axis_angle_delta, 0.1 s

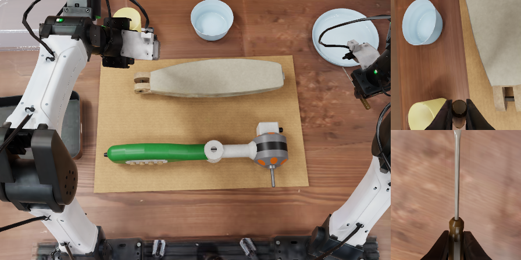R 377 -394 71, -3 4 -100, 34 -94 -4, 11. L 453 145 188, 36 -49 -80, -89 10 -46, 11. Camera 14 20 917, 31 0 -95, -2 -100 -1

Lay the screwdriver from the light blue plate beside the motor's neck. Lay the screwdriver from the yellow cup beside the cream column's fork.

right position: 0.0 -0.7 1.0; rotation: -0.87 -0.43 -0.23 2.2; gripper: 0.0
left position: -2.7 -0.1 -1.8; rotation: 0.94 0.10 0.34 10.2; gripper: 0.0
